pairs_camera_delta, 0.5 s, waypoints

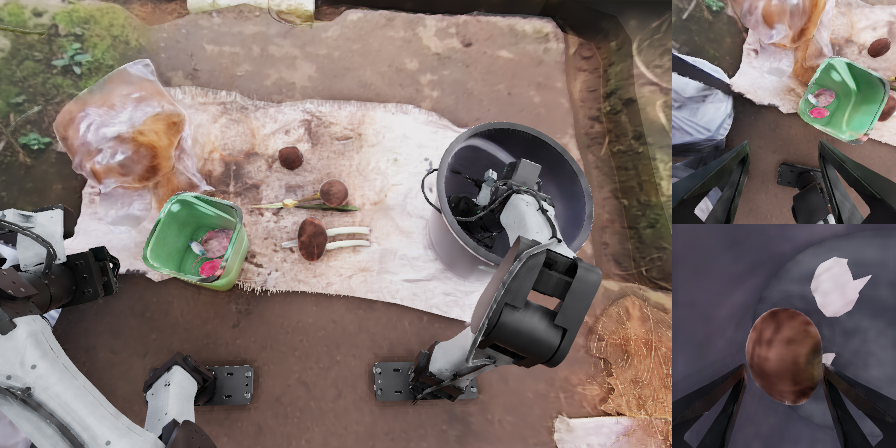R 266 2 874, -24 10 97, 87 47 17, 79. L -374 69 590, -12 -10 99, 97 -22 10, 73. Camera 850, 2 -35 -94

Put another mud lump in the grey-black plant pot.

R: position x=+7 y=+35 z=-53 rotation rx=-14.7 ry=+4.1 rz=-2.8 grip=+1 | L: position x=+0 y=+0 z=+0 rotation rx=+0.0 ry=+0.1 rz=+0.1 grip=-1
